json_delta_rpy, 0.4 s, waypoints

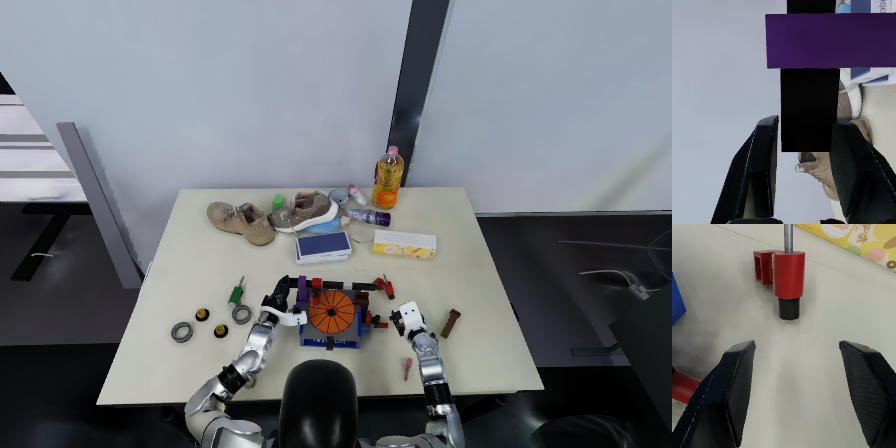R 405 -207 58, 85 28 -44, 40 -89 20, 47. L 409 126 160, 97 -24 -1, 0 1 -100, 26. Camera -84 -17 987, 66 2 -75, 7 -100 3

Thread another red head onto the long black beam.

{"right": {"position": {"x": 25.0, "y": 4.5, "z": -3.2}, "rotation": {"roll": 0.0, "pitch": -0.8, "yaw": 0.0}, "grip": 0.56}, "left": {"rotation": {"roll": 0.0, "pitch": 0.1, "yaw": 0.1}, "grip": 0.00}}
